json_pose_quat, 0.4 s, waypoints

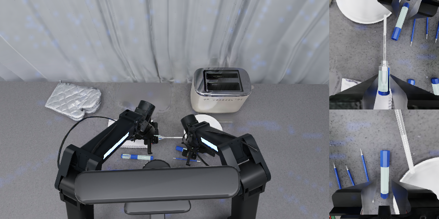R 323 -130 34, 2 7 -100, 94 -35 -1, 28. L 369 8 106, 5 -34 -94, -100 3 -7, 18. Camera 70 -19 929, 47 -1 -89, -6 -100 -2
{"right": {"position": [0.323, -0.130, 0.034], "rotation": [0.026, -0.820, -0.571, -0.029], "gripper": 0.028}, "left": {"position": [0.369, 0.008, 0.106], "rotation": [0.099, 0.683, -0.710, 0.143], "gripper": 0.018}}

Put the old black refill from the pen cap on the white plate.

{"right": {"position": [0.354, -0.127, 0.093], "rotation": [0.099, -0.742, -0.654, -0.106], "gripper": 0.029}, "left": {"gripper": 0.000}}
